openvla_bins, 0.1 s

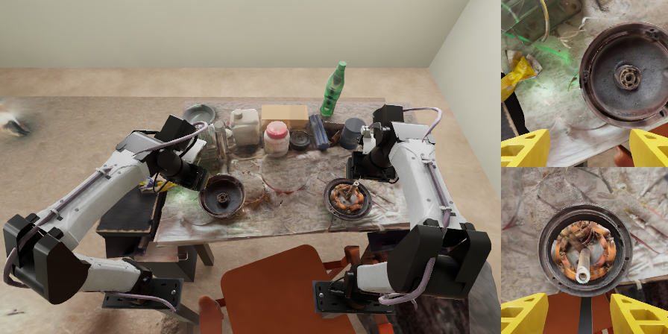R 309 23 762, 3 34 94, 99 9 -6, 43. L -166 31 770, 15 26 95, 93 29 -22, 53. Camera 835, -1 -56 -83

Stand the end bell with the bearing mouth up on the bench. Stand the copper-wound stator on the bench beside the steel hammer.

128 128 128 128 128 128 115 135 131 132 127 129 131 143
